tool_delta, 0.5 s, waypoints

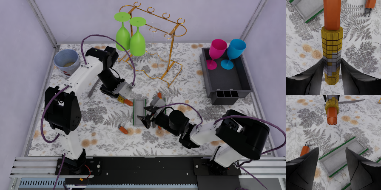R -10 827 390, -82 10 57, 57 2 82, 49. L -138 816 478, 34 92 -19, -56 4 -83, 30. Camera 945, -1 86 50, 100 1 0

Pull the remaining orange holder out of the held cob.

R523498541502504498501 L508499505497507501485
